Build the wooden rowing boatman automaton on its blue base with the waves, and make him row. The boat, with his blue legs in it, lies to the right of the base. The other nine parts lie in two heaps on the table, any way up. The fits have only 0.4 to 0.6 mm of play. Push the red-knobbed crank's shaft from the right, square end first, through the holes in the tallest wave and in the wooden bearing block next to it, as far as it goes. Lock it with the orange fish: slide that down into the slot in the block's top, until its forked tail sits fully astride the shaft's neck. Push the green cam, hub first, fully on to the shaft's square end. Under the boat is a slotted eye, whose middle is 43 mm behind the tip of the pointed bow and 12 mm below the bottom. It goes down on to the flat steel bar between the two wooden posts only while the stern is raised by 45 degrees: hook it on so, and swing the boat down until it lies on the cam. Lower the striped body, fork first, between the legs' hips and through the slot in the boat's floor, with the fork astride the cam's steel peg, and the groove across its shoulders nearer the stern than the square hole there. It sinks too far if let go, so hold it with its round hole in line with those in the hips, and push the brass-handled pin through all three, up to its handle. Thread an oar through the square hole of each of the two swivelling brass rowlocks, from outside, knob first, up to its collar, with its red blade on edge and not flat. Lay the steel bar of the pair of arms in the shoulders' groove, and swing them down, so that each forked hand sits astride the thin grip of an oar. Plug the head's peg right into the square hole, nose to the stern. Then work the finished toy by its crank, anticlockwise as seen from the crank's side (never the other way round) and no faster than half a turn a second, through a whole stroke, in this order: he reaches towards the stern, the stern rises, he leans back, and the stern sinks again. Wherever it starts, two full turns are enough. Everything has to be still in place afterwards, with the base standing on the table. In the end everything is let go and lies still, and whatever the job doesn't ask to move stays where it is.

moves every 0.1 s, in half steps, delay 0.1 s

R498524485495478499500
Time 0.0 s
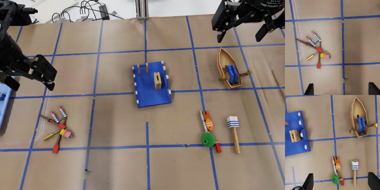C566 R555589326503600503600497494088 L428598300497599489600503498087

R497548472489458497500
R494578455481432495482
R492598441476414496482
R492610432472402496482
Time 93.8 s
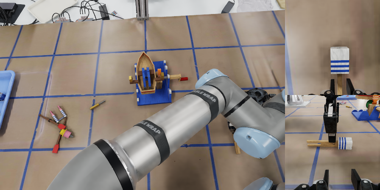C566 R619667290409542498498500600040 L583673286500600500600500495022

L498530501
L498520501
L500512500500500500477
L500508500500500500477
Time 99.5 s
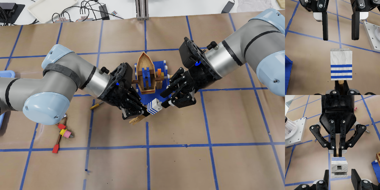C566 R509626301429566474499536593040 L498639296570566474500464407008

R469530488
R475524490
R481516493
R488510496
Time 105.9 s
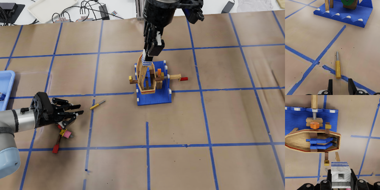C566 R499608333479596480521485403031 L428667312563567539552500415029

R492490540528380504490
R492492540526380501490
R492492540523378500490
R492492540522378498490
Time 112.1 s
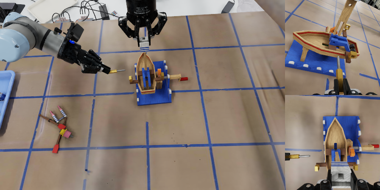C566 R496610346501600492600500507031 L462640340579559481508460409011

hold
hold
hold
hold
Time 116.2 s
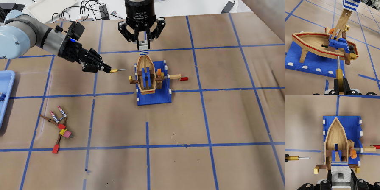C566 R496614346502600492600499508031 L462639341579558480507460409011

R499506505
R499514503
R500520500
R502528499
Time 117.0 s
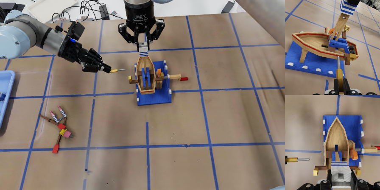C566 R496617346502600491600499508031 L462639341579558480507460409011

R502526499
R501528497
R501530497
R501524497
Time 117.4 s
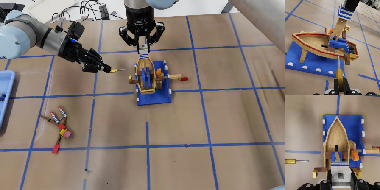C566 R496620346502600491600499508031 L462639341579558480507460409011

R501526497
R501528497
R502524499
R502522499
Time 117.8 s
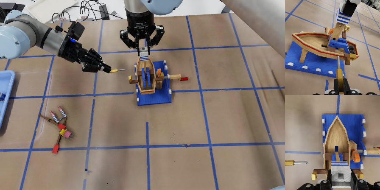C566 R496623346502600491600499508031 L462639341579558480507460409011

R501522497
R501520497
R501518497
R502516499
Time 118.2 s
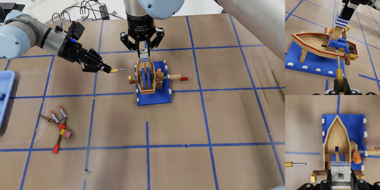C566 R496625346502600491600499508031 L462639341579558480507460409011

R502516499
R502514499
R502514499
R501516497
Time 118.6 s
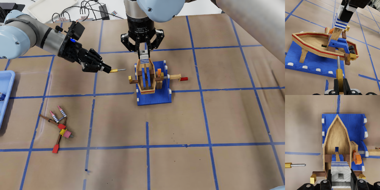C566 R496626346502600491600499508031 L462639341579558480507460409011

R501518497
R501522497
R501524497
R501530497
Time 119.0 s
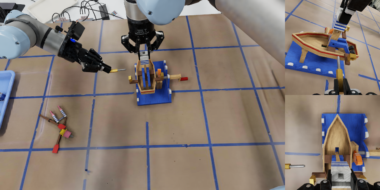C566 R496628346502600491600499508031 L462639341579558480507460409011

R501532497
R501528497
R501530497
R502532496
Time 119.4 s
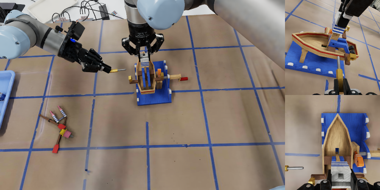C566 R496630345502600491600499508031 L462639341579558480507460409011

R501528497
R501526497
R501526497
R501524497
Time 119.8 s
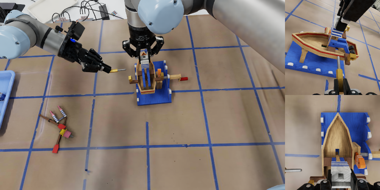C566 R496633345502600491600499508031 L462639341579558480507460409011

R501522497
R501518497
R501516497
R502512499
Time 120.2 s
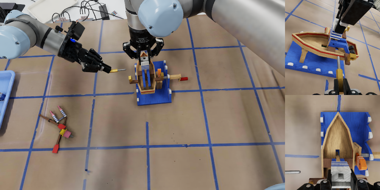C566 R496635345502600491600499508031 L462639341579558480507460409011

R502510499
R502508499
R502508499
R500508500
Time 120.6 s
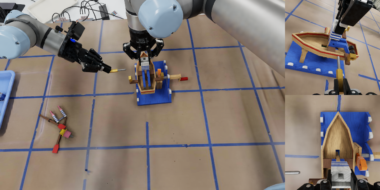C566 R496635345502600491600499508031 L462639341579558480507460409011

R500506500
hold
hold
hold
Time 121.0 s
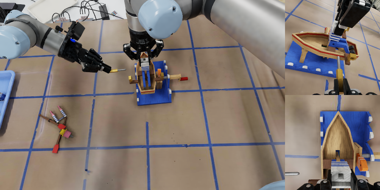C566 R496636345502600491600499508031 L462639341579558480507460409011

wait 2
R500496500 L523518503
R500496500 L545534505499502498490
R500496500 L575542508
R500496500 L597542509498502497490
L582532508
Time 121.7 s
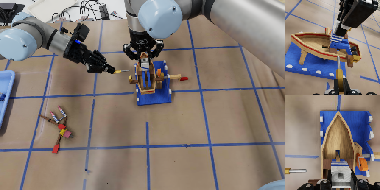C566 R496636345502600490600499508031 L467642341579558480507459409011

L560520506
L534512503
L518504503
L508502502
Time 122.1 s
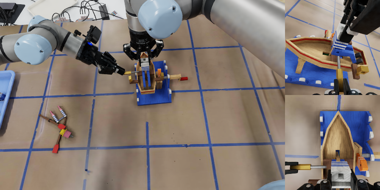C566 R496636345502600490600499508031 L475646342579557479506459409011

L504500502
hold
hold
hold
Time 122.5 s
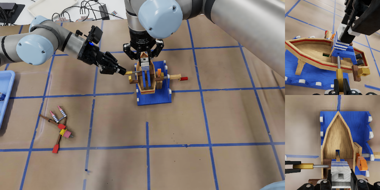C566 R496636345502600491600499508031 L476646342579557479506459409011

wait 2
R500502500 L502500499
R499504498 L503500501
R501504497 L506500499
R501504497 L509498499
L510500501
L512500500
L512500500
L512500500
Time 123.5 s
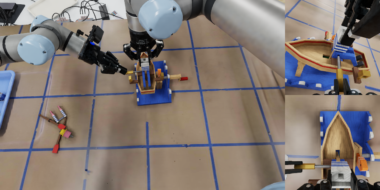C566 R496636345502600491600499508031 L477646342579557479506459409011

L512500500
L512500500
L512500500
L512500500
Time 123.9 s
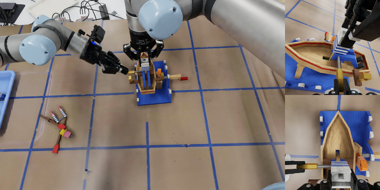C566 R496636345502600491600499508031 L478645342579557479506459409011

L512500500
L512500500
L513500502
L513500502
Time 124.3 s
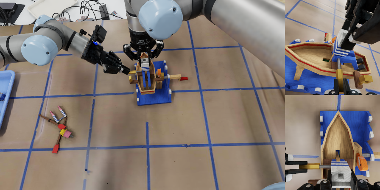C566 R496636345502600491600499508031 L480645342579557479506459409011

L513500502
L513500502
L512500500
L512500500
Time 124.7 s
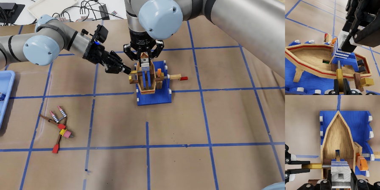C566 R496636344502600491600499508031 L481645342579557479506459409011

L513500502
L513500502
L513500502
L513500502
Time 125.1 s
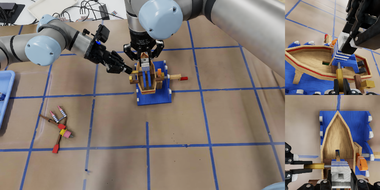C566 R496636344502600491600499508031 L482645342579557479506459409012

L514500501
L517500501
L517500501
L517500501
